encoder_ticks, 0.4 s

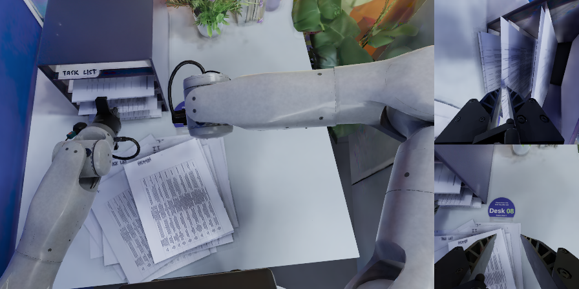R joints 4 -63 -20 -106 154 3 -67, 424 -16 172, 36 2 -93, 1 -100 -2, 43. L joints 87 -56 -70 -102 -124 -19 42, 510 214 93, 75 -8 -65, 65 -2 76, 9. Camera 95 -14 853, 35 -4 -93, -10 -99 0
2091,1334,1816,837,3803,2084,1287,43,3035,1407,1253,889,638,1835,2529,9

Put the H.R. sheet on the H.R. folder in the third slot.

2083,1351,1801,812,3794,2069,1285,50,2986,1392,1266,928,637,1843,2556,0
